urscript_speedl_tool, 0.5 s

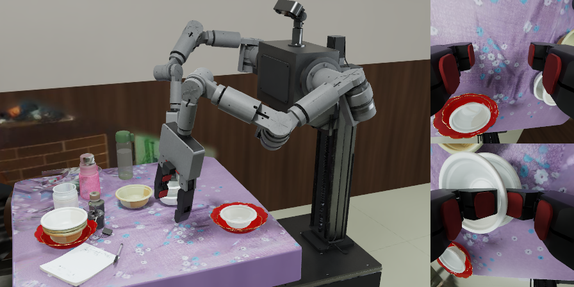R -166 820 1779, -3 95 -32, 9 33 94, 1. L -151 762 1474, -19 95 23, -55 -30 78, 106. Camera 881, 0 34 94, 100 0 0

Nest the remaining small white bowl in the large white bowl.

speedl(in_tool([0.001, -0.015, -0.059, -0.01, -0.02, 0.00]), a=5) # right
rq_move(144) # right
speedl(in_tool([0.000, 0.000, 0.000, 0.00, 0.00, 0.00]), a=5) # left
rq_move(0) # left
